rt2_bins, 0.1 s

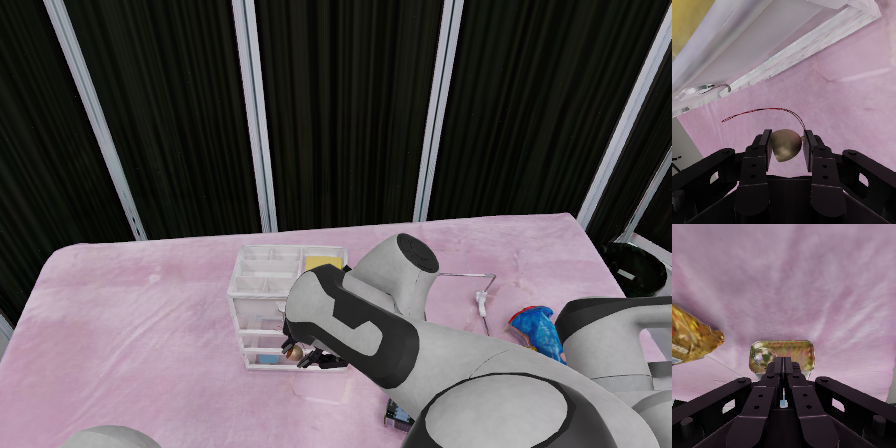R 328 -228 82, 28 65 -71, -92 39 0, 1. L 410 97 183, 11 53 -84, -50 -70 -51, 28. Camera -80 48 940, 73 -3 -68, -5 -100 -1

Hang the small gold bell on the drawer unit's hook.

0 128 128 128 128 128 128 255 130 128 128 126 128 128 254
